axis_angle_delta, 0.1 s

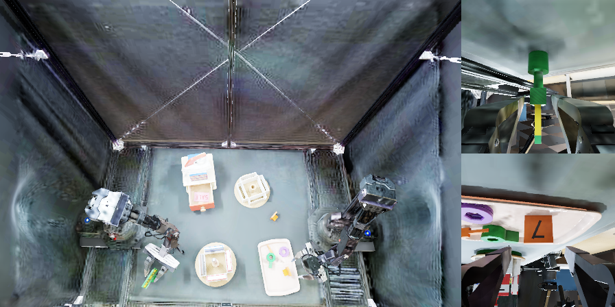R -167 -293 64, -26 72 -65, -94 -34 0, 56. L -205 309 68, -72 41 -56, -50 -87 0, 33. Camera -224 9 1256, 44 -1 -90, 1 -100 2

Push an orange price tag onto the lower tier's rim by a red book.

right position: -0.2 0.4 -0.5; rotation: 0.09 0.99 -0.07 0.3; gripper: 5.6
left position: 0.0 0.0 0.0; gripper: 3.4
